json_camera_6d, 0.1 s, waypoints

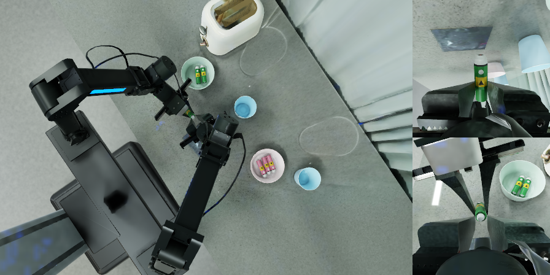R -37 -60 980, -37 -47 80, 82 -57 4, 16. L -57 -82 1013, 66 54 53, 67 -73 -10, 17. Camera 1131, 0 -6 -100
{"right": {"position": [-0.037, -0.060, 0.980], "rotation": [-0.438, -0.669, -0.601, 0.818, -0.574, 0.043], "gripper": 0.016}, "left": {"position": [-0.057, -0.082, 1.013], "rotation": [-0.334, -0.417, 0.846, 0.674, -0.733, -0.095], "gripper": 0.017}}

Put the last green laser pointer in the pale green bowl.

{"right": {"position": [-0.037, -0.061, 0.980], "rotation": [-0.443, -0.676, -0.589, 0.818, -0.573, 0.041], "gripper": 0.004}, "left": {"position": [-0.058, -0.082, 1.013], "rotation": [-0.338, -0.415, 0.845, 0.673, -0.734, -0.091], "gripper": 0.000}}
